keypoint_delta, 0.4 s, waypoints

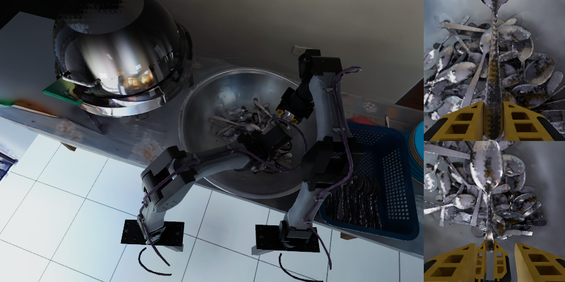R 245 706 459, -14 99 6, 81 15 -57, 32. L 180 783 407, 29 73 62, 81 16 -56, 14. Camera 909, -1 89 46, 100 1 0

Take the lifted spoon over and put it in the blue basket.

R495515506491496505496500498 L502497496485496512507500496
